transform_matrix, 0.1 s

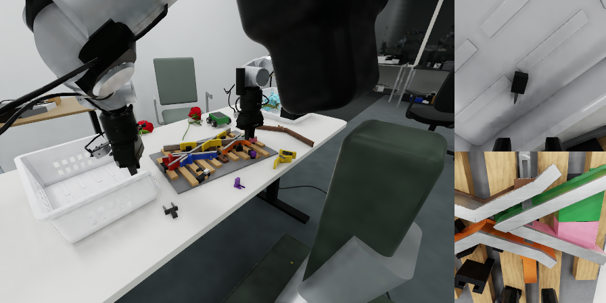R 223 -140 70, -1 1 -100, -17 -99 0, 20. L 324 315 73, -1 -7 -100, 79 -62 3, 28. Camera -295 509 447, 62 -62 -48, -70 -71 0
right matrix: 0.986 -0.169 -0.011 0.223 -0.169 -0.986 0.005 -0.140 -0.012 -0.003 -1.000 0.070; gripper: 0.020
left matrix: 0.616 0.787 -0.008 0.324 0.785 -0.615 -0.067 0.315 -0.058 0.035 -0.998 0.073; gripper: 0.028

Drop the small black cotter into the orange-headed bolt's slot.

right matrix: 0.986 -0.169 -0.012 0.223 -0.168 -0.986 0.005 -0.140 -0.012 -0.003 -1.000 0.070; gripper: 0.019
left matrix: 0.658 0.753 0.002 0.326 0.752 -0.657 -0.042 0.322 -0.030 0.029 -0.999 0.072; gripper: 0.029
